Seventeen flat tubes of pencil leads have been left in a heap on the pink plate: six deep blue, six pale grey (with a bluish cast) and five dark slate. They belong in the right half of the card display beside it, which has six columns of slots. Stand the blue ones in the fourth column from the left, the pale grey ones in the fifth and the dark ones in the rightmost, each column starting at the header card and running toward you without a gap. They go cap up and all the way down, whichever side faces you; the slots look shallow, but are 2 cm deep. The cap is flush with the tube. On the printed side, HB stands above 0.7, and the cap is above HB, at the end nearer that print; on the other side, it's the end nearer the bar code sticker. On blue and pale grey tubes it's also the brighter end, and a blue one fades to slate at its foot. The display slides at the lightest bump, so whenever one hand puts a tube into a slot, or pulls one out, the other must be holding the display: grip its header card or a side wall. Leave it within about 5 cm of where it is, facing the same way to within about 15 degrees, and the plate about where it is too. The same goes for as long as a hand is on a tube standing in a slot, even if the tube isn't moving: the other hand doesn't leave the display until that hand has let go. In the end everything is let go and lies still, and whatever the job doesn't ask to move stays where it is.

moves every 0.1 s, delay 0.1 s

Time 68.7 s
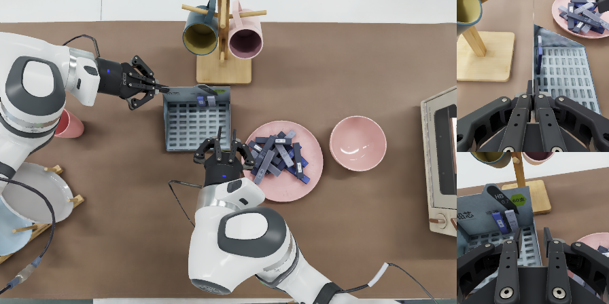C583 R498677285508556582598509485032e580586173 L459681313577564501502500400003e395601199

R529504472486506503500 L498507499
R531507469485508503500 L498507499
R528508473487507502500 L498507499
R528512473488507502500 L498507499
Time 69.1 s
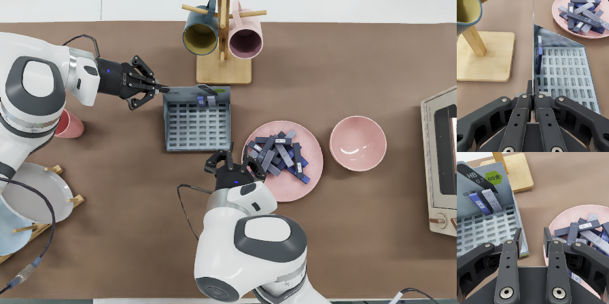C583 R505680276512570570596508475032e582583167 L459681313577564501502500400003e395601199

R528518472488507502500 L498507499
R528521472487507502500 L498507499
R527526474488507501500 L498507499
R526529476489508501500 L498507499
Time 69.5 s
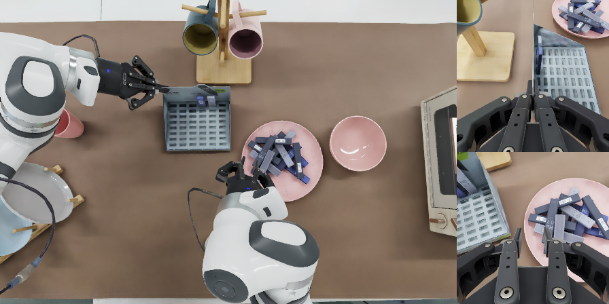C583 R512685267516580558594506466032e584582163 L459681313577564501502500400003e395601199

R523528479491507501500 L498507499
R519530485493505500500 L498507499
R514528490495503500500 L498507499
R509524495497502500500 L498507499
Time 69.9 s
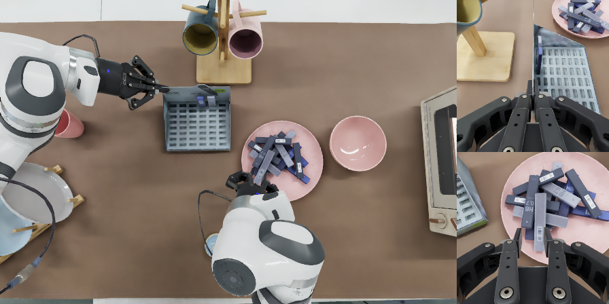C583 R518694261520585549591502459032e584581163 L459681313577564501502500400003e395601199

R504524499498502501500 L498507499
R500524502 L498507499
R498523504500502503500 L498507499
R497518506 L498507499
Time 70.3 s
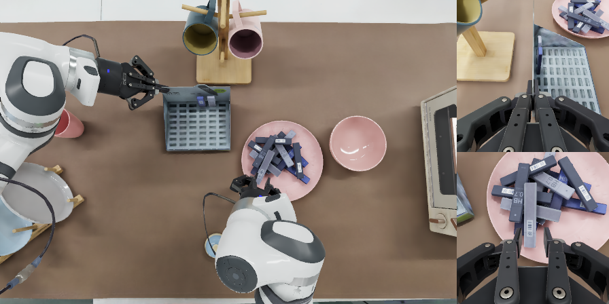C583 R520699258521586546591500458032e584582164 L459681313577564501502500400003e395601199

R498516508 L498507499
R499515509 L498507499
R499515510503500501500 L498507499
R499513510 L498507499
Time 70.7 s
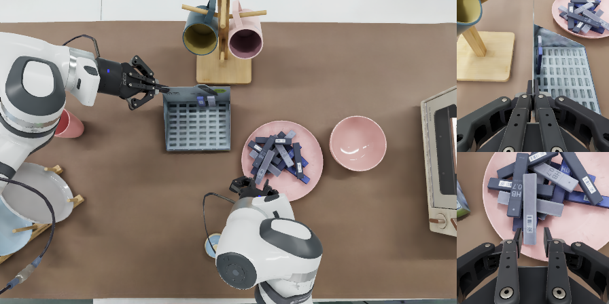C583 R519703257521587544590500457032e584583166 L459681313577564501502500400003e395601199

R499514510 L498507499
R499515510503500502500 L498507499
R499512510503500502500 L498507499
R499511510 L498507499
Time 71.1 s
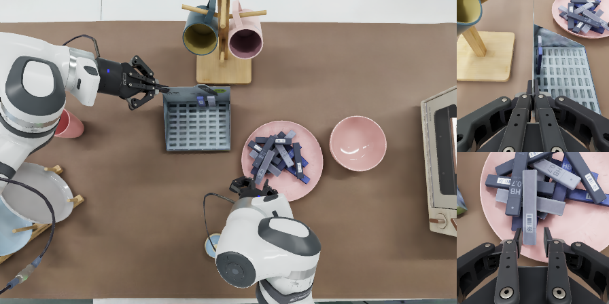C583 R520705257521587545591500458032e584583167 L459681313577564501502500400003e395601199

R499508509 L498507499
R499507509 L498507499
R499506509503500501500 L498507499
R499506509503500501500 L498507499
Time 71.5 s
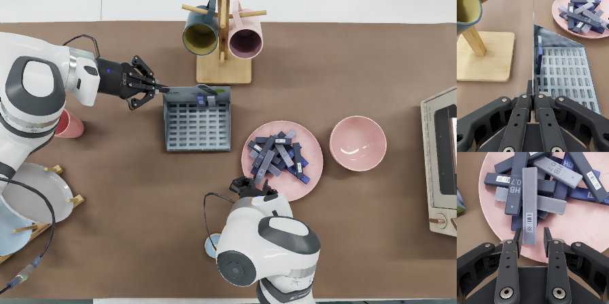C583 R519706258521587545591500458032e583583168 L459681313577564501502500400003e395601199

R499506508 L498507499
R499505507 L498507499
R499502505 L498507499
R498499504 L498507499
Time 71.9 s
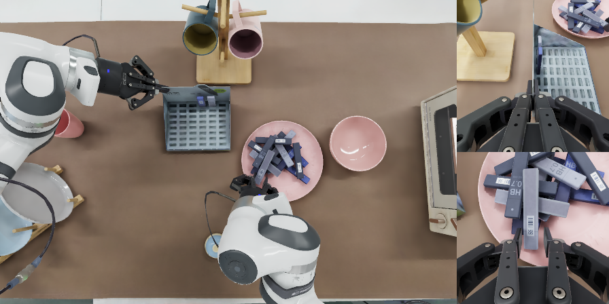C583 R520708259520586546590502457032e583584170 L459681313577564501502500400003e395601199

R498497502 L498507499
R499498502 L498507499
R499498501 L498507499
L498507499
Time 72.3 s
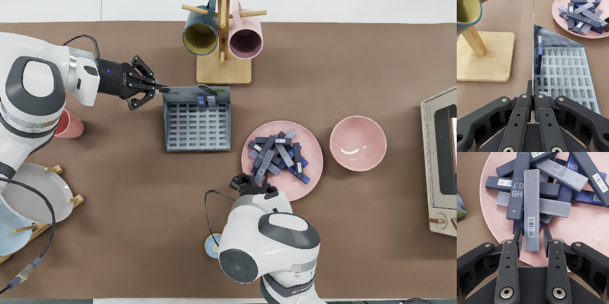C583 R519707260520586547591502458032e583584170 L459681313577564501502500400003e395601199

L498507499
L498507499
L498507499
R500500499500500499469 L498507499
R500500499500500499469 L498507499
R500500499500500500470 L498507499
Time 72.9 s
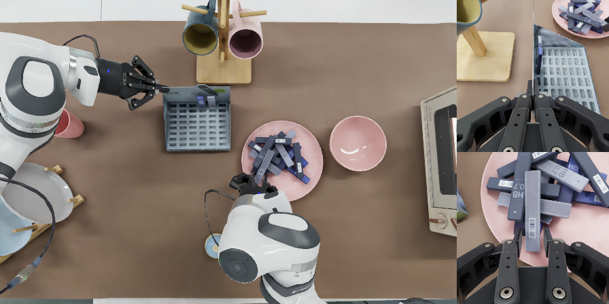C583 R519707260520586547591502458025e583584170 L459681313577564501502500400003e395601199

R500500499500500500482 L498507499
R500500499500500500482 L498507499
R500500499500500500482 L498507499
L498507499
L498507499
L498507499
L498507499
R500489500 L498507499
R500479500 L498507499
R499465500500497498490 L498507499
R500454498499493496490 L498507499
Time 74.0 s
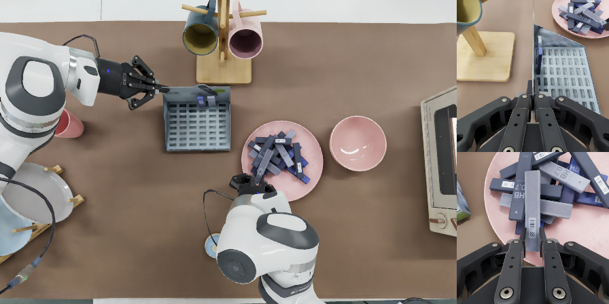C583 R518706260520586547591502458019e583584170 L459681313577564501502500400003e395601199

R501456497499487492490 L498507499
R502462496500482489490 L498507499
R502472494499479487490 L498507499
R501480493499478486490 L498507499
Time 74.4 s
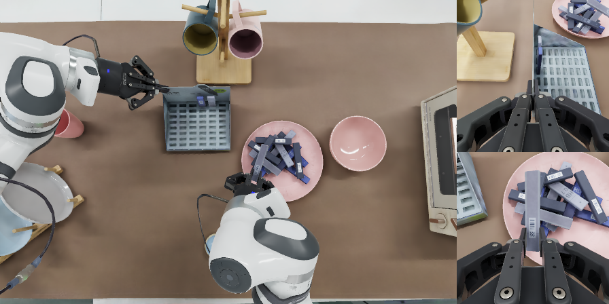C583 R516696261519584550595496471019e584582165 L459681313577564501502500400003e395601199

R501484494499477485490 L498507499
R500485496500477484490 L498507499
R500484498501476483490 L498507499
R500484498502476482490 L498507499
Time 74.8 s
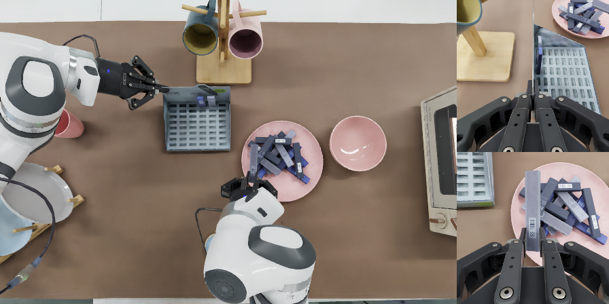C583 R514694260519582553598482493019e584582164 L459681313577564501502500400003e395601199

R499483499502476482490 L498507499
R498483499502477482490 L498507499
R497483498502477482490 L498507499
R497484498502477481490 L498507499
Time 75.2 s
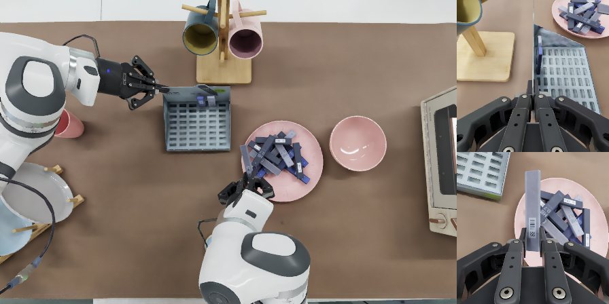C583 R512692261519579558593466515019e583582163 L459681313577564501502500400003e395601199

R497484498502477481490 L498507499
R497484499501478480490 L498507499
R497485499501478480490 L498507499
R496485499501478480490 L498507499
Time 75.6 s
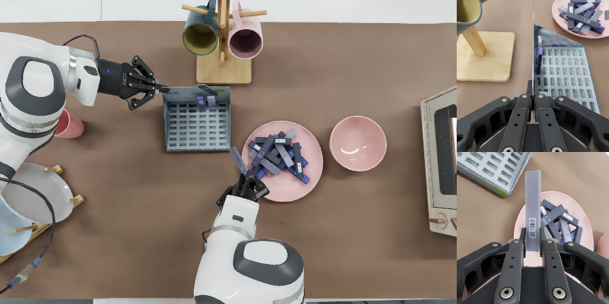C583 R510690260519575563580450534019e583582163 L459681313577564501502500400003e395601199

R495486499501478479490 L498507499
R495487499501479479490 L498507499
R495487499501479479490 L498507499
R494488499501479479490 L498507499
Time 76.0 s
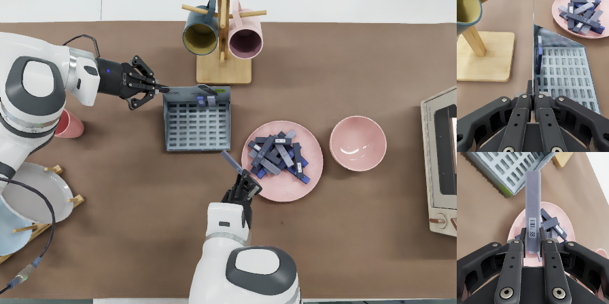C583 R507687260520571568560436549019e582582162 L459681313577564501502500400003e395601199

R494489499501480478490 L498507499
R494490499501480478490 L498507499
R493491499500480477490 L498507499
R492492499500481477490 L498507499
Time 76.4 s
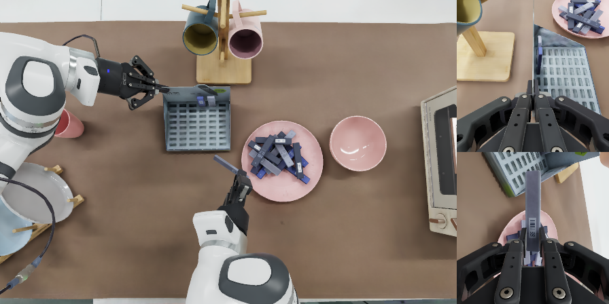C583 R505684260519565573535426557019e581582162 L459681313577564502502500400003e395601199

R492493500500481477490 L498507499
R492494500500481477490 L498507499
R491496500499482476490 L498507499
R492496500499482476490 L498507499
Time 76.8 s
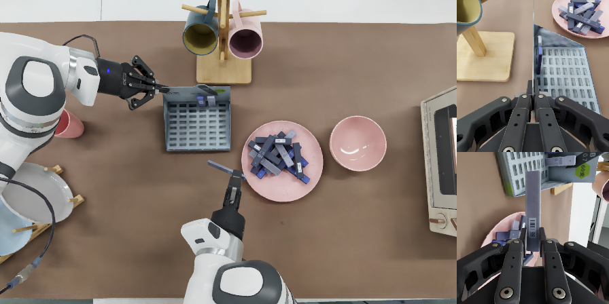C583 R503682260519560578508420560019e581582161 L459681313577564502502500400003e395601199

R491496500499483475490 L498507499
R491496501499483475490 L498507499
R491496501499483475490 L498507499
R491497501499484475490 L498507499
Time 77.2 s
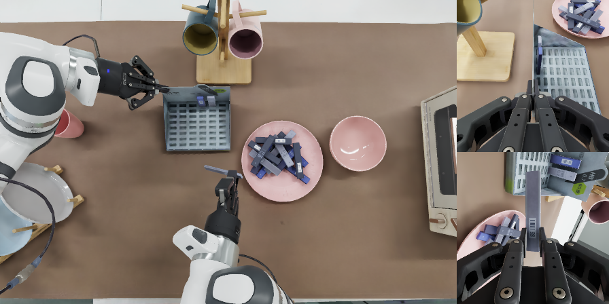C583 R501680260519555581479422558019e580582162 L459681313577564502502500400003e395601199

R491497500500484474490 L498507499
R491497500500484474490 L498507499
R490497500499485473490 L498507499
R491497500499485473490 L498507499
